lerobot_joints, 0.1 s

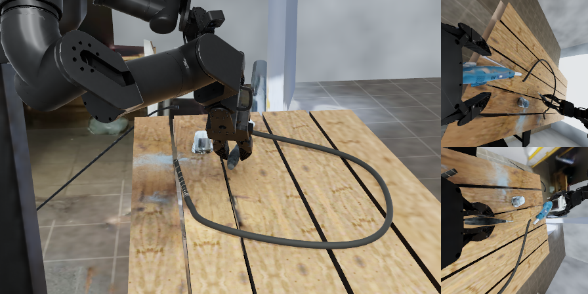R joints -5 -40 40 -118 -2 40 38, 320 -35 55, 17 64 -75, 97 -25 0, 25. L joints 16 50 3 -84 9 -5 -64, 338 358 61, 26 -66 -71, -93 -37 0, 100. Camera 173 -1234 547, 9 93 -37, 99 -10 -1
{"right_j1.pos": -4.7, "right_j2.pos": -39.7, "right_j3.pos": 40.4, "right_j4.pos": -117.7, "right_j5.pos": -2.1, "right_j6.pos": 40.2, "right_j7.pos": 37.8, "right_grip.pos": 23, "left_j1.pos": 15.7, "left_j2.pos": 50.3, "left_j3.pos": 2.8, "left_j4.pos": -84.1, "left_j5.pos": 8.8, "left_j6.pos": -5.5, "left_j7.pos": -63.8, "left_grip.pos": 95}

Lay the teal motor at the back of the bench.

{"right_j1.pos": -9.9, "right_j2.pos": -37.9, "right_j3.pos": 43.5, "right_j4.pos": -110.8, "right_j5.pos": -0.8, "right_j6.pos": 35.1, "right_j7.pos": 42.3, "right_grip.pos": 0, "left_j1.pos": 13.6, "left_j2.pos": 48.9, "left_j3.pos": 0.9, "left_j4.pos": -82.0, "left_j5.pos": 7.5, "left_j6.pos": -6.5, "left_j7.pos": -63.2, "left_grip.pos": 95}
